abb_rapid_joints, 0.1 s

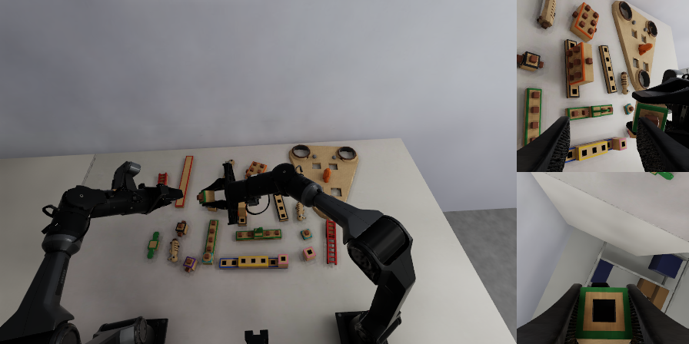R joints 35 106 -80 78 46 56, 305 107 268, 9 92 -38, -91 -8 -41, 31. L joints 9 72 -59 -50 64 19, 294 197 296, 48 -62 -62, -11 -75 66, 50. Camera -96 -35 887, 62 0 -79, -3 -100 -3
T_ROB_R: MoveAbsJ [34.7,106.4,-79.6,78.3,45.8,56.1], vmax, fine, tool0;
T_ROB_R: g_MoveTo 30.9;
T_ROB_L: MoveAbsJ [8.7,72.0,-58.6,-50.1,64.0,19.0], vmax, fine, tool0;
T_ROB_L: g_MoveTo 49.5;

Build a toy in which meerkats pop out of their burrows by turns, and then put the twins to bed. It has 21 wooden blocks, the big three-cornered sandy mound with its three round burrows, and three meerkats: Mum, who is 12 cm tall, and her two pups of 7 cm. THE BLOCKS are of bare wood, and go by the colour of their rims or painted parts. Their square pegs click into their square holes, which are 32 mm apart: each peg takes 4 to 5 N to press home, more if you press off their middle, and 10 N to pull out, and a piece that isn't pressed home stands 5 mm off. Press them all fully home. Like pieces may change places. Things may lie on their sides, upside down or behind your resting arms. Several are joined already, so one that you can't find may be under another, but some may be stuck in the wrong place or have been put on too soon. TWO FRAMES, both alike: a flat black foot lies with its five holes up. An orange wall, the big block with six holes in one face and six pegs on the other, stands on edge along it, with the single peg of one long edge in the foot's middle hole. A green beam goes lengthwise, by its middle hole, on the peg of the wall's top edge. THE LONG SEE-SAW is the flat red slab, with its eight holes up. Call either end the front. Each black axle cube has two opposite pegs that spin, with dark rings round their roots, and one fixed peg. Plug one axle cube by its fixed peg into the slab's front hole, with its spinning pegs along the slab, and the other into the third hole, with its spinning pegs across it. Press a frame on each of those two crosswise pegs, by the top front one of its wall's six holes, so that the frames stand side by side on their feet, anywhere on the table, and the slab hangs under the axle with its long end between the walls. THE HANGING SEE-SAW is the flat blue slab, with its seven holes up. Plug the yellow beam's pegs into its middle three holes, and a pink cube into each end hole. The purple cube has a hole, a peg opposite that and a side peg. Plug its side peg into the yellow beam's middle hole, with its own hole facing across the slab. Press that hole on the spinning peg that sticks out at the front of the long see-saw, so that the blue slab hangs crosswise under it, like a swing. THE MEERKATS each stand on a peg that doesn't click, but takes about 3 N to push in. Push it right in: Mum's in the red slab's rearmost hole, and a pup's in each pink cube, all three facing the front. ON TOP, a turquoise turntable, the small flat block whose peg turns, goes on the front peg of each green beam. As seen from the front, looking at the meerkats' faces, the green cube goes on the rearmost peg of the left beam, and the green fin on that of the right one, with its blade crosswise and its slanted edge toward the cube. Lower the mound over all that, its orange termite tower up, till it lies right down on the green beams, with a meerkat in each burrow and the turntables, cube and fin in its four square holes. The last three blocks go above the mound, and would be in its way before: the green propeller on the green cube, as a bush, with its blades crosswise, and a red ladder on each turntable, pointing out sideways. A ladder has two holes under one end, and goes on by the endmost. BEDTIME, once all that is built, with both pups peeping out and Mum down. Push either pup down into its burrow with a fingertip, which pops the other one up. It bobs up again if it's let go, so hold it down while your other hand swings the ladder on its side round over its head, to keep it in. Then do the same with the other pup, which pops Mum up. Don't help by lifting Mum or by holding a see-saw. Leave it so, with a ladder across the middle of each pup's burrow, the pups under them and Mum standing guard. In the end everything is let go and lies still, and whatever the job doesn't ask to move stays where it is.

T_ROB_R: MoveAbsJ [34.9,112.3,-85.2,83.4,49.5,55.8], vmax, fine, tool0;
T_ROB_R: g_MoveTo 0.0;
T_ROB_L: MoveAbsJ [9.5,70.2,-59.9,-51.5,64.7,19.7], vmax, fine, tool0;
T_ROB_L: g_MoveTo 49.2;
